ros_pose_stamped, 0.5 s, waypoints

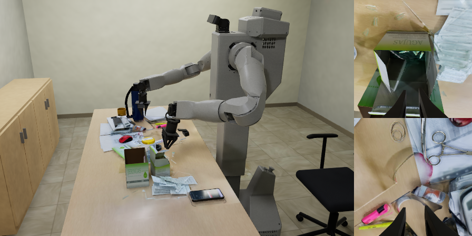R 552 -351 159, 0 0 -100, 99 -16 0, 22. L 439 259 181, 21 0 -98, -23 97 -5, 15. Camera 574 1788 904, -12 -93 -34, -99 12 0
right_pose: {position: {x: 0.5520, y: -0.3514, z: 0.1587}, orientation: {x: -0.761, y: -0.649, z: 0.001, w: 0.001}}
right_gripper: {position: 0.0220}
left_pose: {position: {x: 0.4386, y: 0.2588, z: 0.1810}, orientation: {x: -0.116, y: 0.987, z: -0.013, w: 0.106}}
left_gripper: {position: 0.0146}

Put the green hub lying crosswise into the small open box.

finished: true
